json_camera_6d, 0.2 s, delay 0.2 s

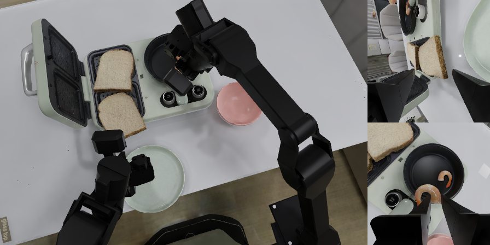R 10 -155 714, -28 -9 96, 61 -79 11, 16. L -156 54 665, -6 -59 80, 5 80 60, 64. Camera 766, -1 -32 -95
{"right": {"position": [0.010, -0.155, 0.714], "rotation": [-0.743, -0.609, -0.277, 0.607, -0.788, 0.105], "gripper": 0.016}, "left": {"position": [-0.156, 0.054, 0.665], "rotation": [0.997, -0.076, 0.021, 0.049, 0.801, 0.596], "gripper": 0.064}}

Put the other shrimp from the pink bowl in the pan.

{"right": {"position": [-0.037, -0.175, 0.727], "rotation": [-0.493, -0.785, -0.374, 0.793, -0.583, 0.178], "gripper": 0.014}, "left": {"position": [-0.156, 0.054, 0.665], "rotation": [0.997, -0.076, 0.021, 0.049, 0.801, 0.597], "gripper": 0.065}}
